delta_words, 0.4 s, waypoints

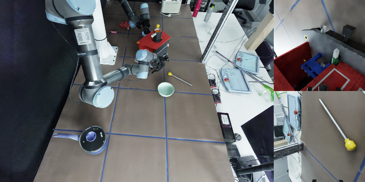R 247 851 888, 69 59 42, -63 78 -5, 39. L 113 856 1202, 12 55 -82, 46 71 54, 42. Camera 1024, 1 82 57, 100 -1 0

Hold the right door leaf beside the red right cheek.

R right 0 tipaway 1 close 1 L left 5 up 18 away 29 tipaway 0 close 1
